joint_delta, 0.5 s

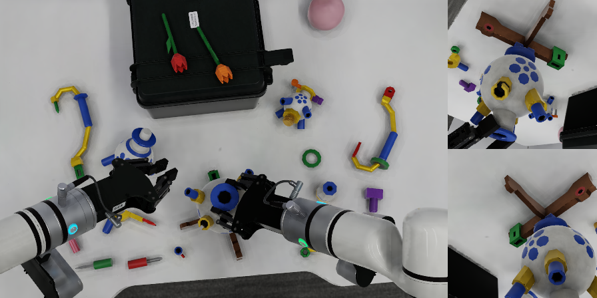R joints 37 89 -156 -105 19 33 -142, 307 13 173, 36 60 -71, -86 50 0, 42. L joints -3 -97 108 92 -87 -45 -129, 346 105 196, 45 -70 -55, 73 65 -23, 17. Camera 160 27 977, 27 -1 -96, -5 -100 0

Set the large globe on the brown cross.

R496505496518496486496458 L500500500500500500500501
